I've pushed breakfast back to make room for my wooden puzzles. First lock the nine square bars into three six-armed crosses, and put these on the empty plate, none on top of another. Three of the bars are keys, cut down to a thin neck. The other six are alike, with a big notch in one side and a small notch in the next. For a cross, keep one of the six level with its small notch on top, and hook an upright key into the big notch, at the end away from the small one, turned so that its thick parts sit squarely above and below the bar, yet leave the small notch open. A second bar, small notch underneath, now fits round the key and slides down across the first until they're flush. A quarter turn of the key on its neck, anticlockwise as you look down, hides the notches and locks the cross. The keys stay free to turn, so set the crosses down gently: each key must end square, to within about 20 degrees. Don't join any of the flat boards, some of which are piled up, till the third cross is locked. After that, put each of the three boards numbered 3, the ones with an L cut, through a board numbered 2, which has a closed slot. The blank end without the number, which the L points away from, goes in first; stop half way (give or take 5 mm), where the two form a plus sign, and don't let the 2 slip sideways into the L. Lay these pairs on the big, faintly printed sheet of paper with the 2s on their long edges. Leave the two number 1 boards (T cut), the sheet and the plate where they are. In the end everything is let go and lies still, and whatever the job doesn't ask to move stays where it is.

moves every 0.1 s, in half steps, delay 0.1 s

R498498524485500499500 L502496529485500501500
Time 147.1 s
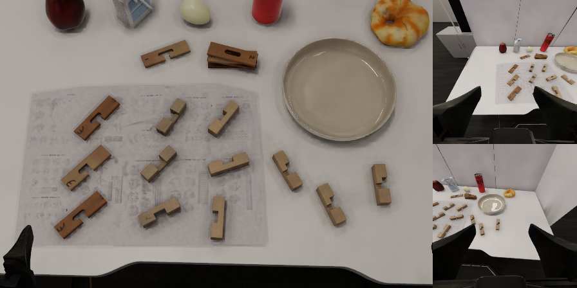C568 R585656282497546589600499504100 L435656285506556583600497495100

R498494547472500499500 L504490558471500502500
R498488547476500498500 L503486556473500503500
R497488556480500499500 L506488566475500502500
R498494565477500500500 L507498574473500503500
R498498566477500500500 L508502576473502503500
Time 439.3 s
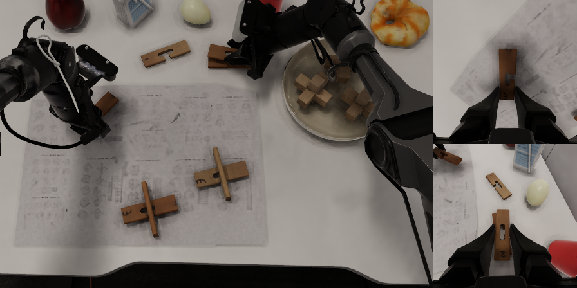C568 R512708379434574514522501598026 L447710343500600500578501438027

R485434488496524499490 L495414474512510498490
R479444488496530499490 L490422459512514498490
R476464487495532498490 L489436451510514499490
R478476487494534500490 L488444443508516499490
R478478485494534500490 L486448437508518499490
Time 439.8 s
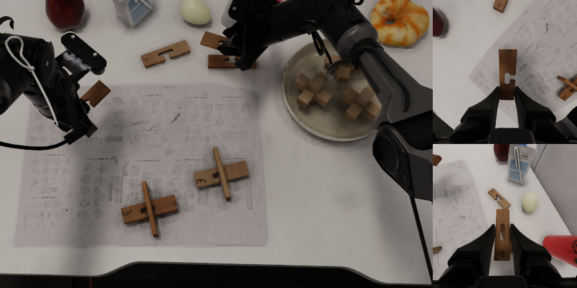C568 R508694376439576523539504592026 L446692338501599512573507432027

R480480486494532502490 L485452435506518500490
R479480484497532503490 L486458431506520500490
R479480482498534505490 L486464424506522498490
R481480483498534505490 L487470422504522499490
R478480480499532509490 L487478417504522501490
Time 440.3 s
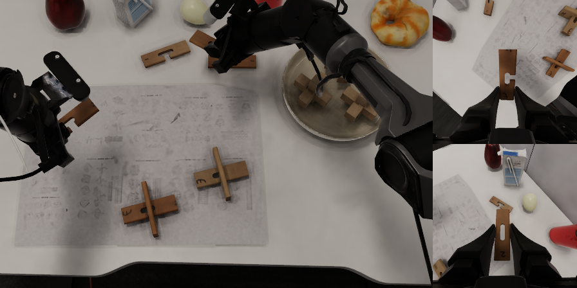C568 R503689372444576533558508581026 L444681323503598518562512422027

R477478478500532511490 L489484415507524502490
R479480478500532511490 L487488417507522502490
R475476471499534515490 L493496445502516499490
R470472464499538520490 L496504472497508499490
R465468455501538525490 L500508489
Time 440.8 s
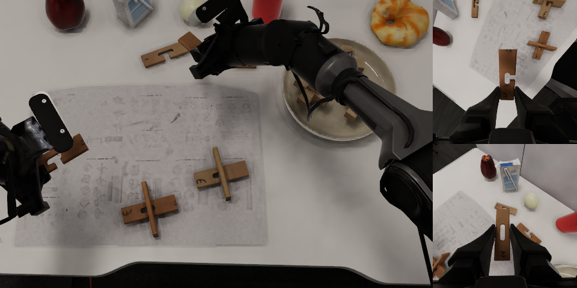C568 R498683365446572544574515565026 L442677311505597523550517415026

R461464450500536530490 L500508494
R462464446501532533490 L500508494
R460464442501530538490 L500508494
R460464440500524540490 L501506496
R459466438498520541490 L501504497
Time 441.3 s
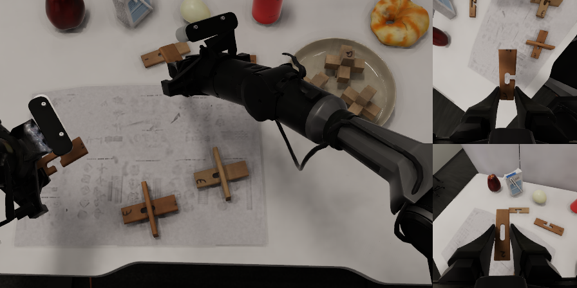C568 R489676352443560555581534547026 L442677310506597522551516415026

R473476459500514530490
R472478457496512531490
R469478448496510536490
R477482459497506529490
R469482449496502531490
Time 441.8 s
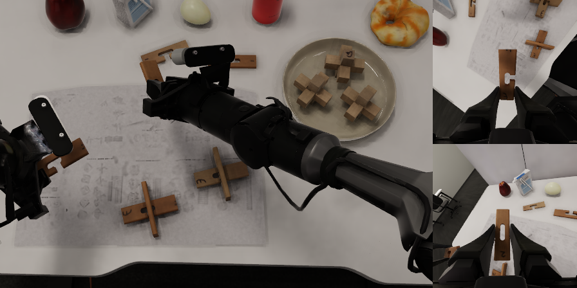C568 R482671341436549558575554538026 L442677310506598521551516415026

R466480440495500534490
R471484449496500529490
R465486443493498528490
R463488439492496531490
R467490444493496528490
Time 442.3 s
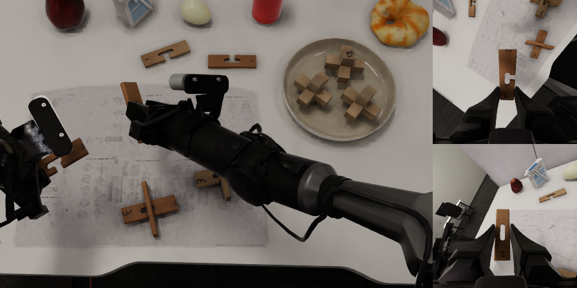C568 R475668330427540556563570533026 L442677310506598521551516415026

R463496456495494521490
R461502469497494516490
R462508476498496511490
R464510481499496509490
R469510490500498506490
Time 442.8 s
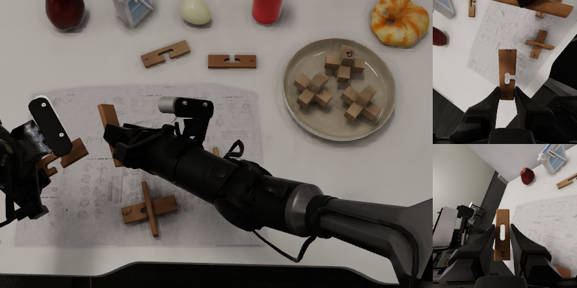C568 R468668322422534552555578532026 L442677310506598521551516415026

R473508497
R477506502
R480506503
R480508503
R480510503
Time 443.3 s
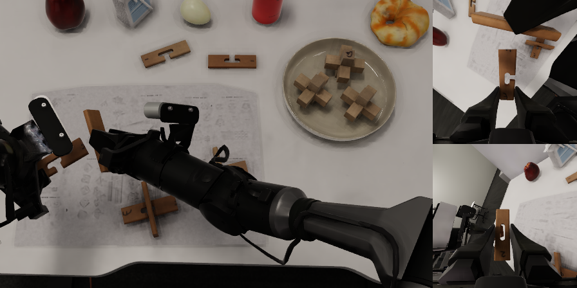C568 R464668321421533551553579531026 L442677310506598521551516415026

R484510502
R490508501
R494506502
R496506501
R496508501
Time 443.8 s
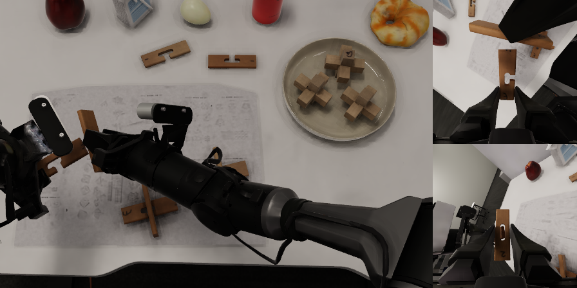C568 R462669322421533551553579531026 L442677310506598521551515415026

R496506501
hold
hold
hold
hold
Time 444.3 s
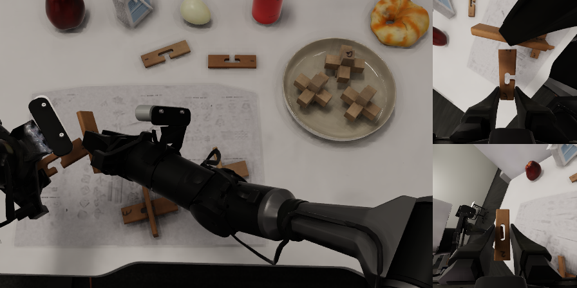C568 R461670322421532552553579532026 L442677310506598521551515415026

hold
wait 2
R491502493
R482504485
R482504485
R486504490
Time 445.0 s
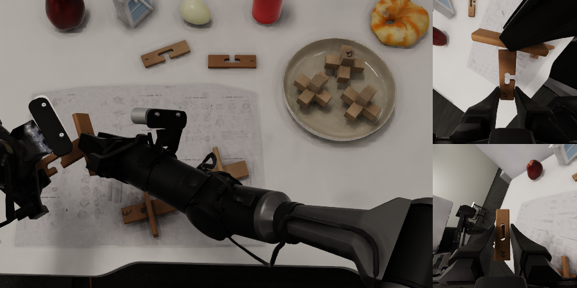C568 R459670320421532552553579532026 L442677310506598521551515415027

R495504498
R499504503
R501510502
R501516502
R503518501499498503490
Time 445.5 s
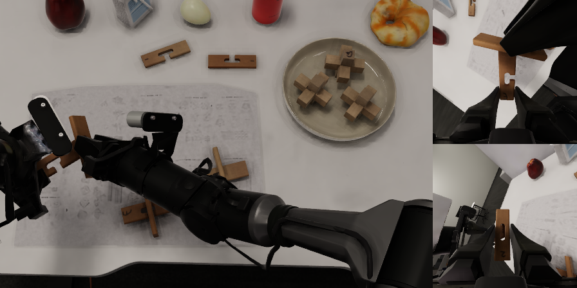C568 R459671320421532552553579531026 L441678310506598521551515416027

R504520499498498505490
R502520495492494518490
R502520495487492530490
R502518493484488540490
R501516491483488542490
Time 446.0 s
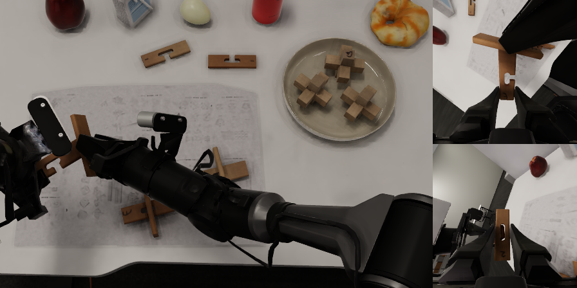C568 R459672321416520550538588529027 L441678310505598521551515416027

R499512492483486542490
R500508494483486542490
R501502502485488535490
R501494508487490528490
R500490513493494515490
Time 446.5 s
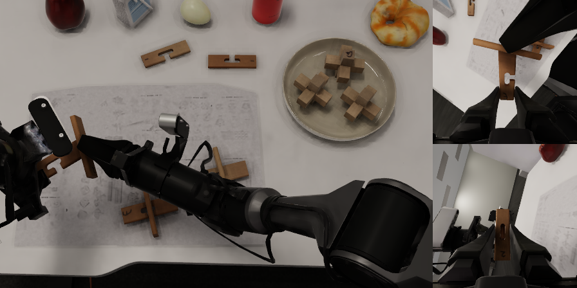C568 R458673321410501543511597521027 L442678310506598521551515415027

R501486515496496508490
R500486513499494503490
R500488511498488501490
R496490508497478499490
R495492504498472494490
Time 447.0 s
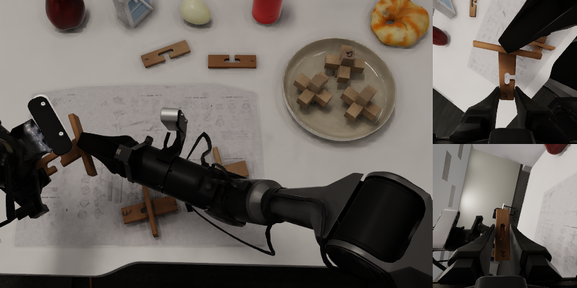C568 R457673321407500536507598520027 L442677310506597522552516416027

R496494501498472494490
R497498497498474494490
R495498493499482496490
R494500489497490499490
R494500489
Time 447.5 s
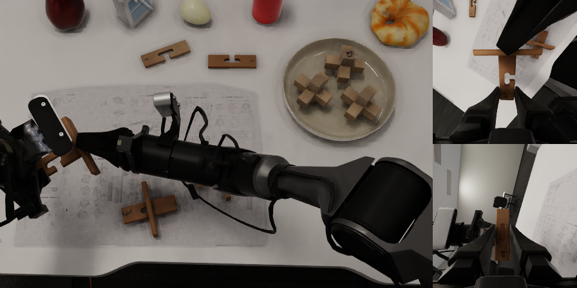C568 R456673321402503521507598520027 L442677310506598521551515415027

R495498493
R496498495
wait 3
R492500494
R485500488499502503490
R478502485
